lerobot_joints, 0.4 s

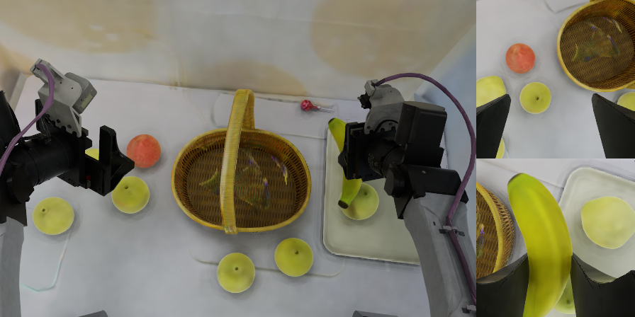R joints -7 74 51 -26 -18 -11, 329 -225 132, 66 23 -71, 22 -97 -11, 40. L joints 14 66 68 -51 40 24, 285 199 246, 64 -51 -58, -50 -85 19, 87. Camera 3 4 864, 40 -2 -92, -1 -100 2
{"right_j1.pos": -7.3, "right_j2.pos": 73.7, "right_j3.pos": 51.1, "right_j4.pos": -26.1, "right_j5.pos": -18.4, "right_j6.pos": -10.8, "right_grip.pos": 46, "left_j1.pos": 13.8, "left_j2.pos": 66.0, "left_j3.pos": 68.1, "left_j4.pos": -51.5, "left_j5.pos": 40.1, "left_j6.pos": 23.6, "left_grip.pos": 100}

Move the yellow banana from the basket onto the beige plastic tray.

{"right_j1.pos": -14.9, "right_j2.pos": 79.3, "right_j3.pos": 58.4, "right_j4.pos": -31.7, "right_j5.pos": -18.4, "right_j6.pos": -21.2, "right_grip.pos": 33, "left_j1.pos": 13.8, "left_j2.pos": 66.0, "left_j3.pos": 68.1, "left_j4.pos": -51.5, "left_j5.pos": 40.1, "left_j6.pos": 23.6, "left_grip.pos": 100}
